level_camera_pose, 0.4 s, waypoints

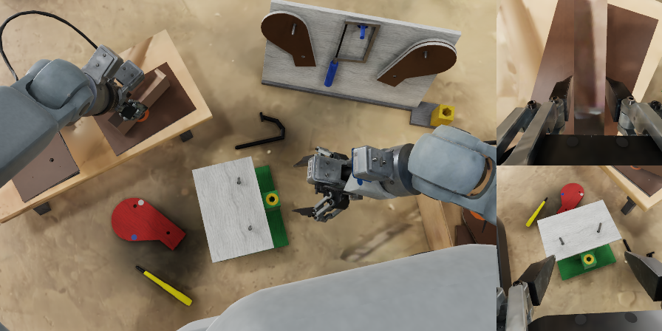R 85 910 172, -62 79 4, 6 0 100, 80. L -233 1038 380, 22 94 27, 77 1 -64, 34. Camera 1191, 0 97 23, 100 0 0
R521727293438579504506500600080 L442759345522594527577501436034

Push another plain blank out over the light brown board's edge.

L442760345522594527577500436060
